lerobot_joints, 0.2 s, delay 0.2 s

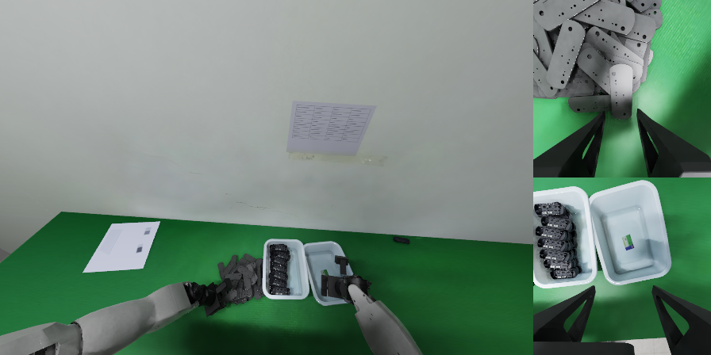R joints 15 -23 15 113 -70 -54 -59, 414 -223 206, 36 -5 -93, -15 -99 0, 89. L joints 31 52 -86 -79 37 17 17, 412 246 30, 16 -39 -91, -87 -48 5, 48. Torso joints -63. Base. Camera 155 60 985, 76 -1 -65, 0 -100 2
{"right_j1.pos": 15.1, "right_j2.pos": -23.2, "right_j3.pos": 14.9, "right_j4.pos": 112.9, "right_j5.pos": -70.4, "right_j6.pos": -54.3, "right_j7.pos": -59.3, "right_grip.pos": 99, "left_j1.pos": 31.2, "left_j2.pos": 52.3, "left_j3.pos": -85.7, "left_j4.pos": -79.3, "left_j5.pos": 37.0, "left_j6.pos": 17.3, "left_j7.pos": 16.7, "left_grip.pos": 54, "t1.pos": -62.8, "forward.pos": 0.0, "left.pos": 0.0, "turn_left.pos": 0.0}

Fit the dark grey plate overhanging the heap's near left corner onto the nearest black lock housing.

{"right_j1.pos": 15.1, "right_j2.pos": -23.2, "right_j3.pos": 14.9, "right_j4.pos": 112.9, "right_j5.pos": -70.4, "right_j6.pos": -54.3, "right_j7.pos": -59.3, "right_grip.pos": 99, "left_j1.pos": 31.0, "left_j2.pos": 52.1, "left_j3.pos": -85.9, "left_j4.pos": -79.0, "left_j5.pos": 37.0, "left_j6.pos": 17.2, "left_j7.pos": 16.6, "left_grip.pos": 53, "t1.pos": -62.8, "forward.pos": -0.1, "left.pos": 0.0, "turn_left.pos": 0.0}
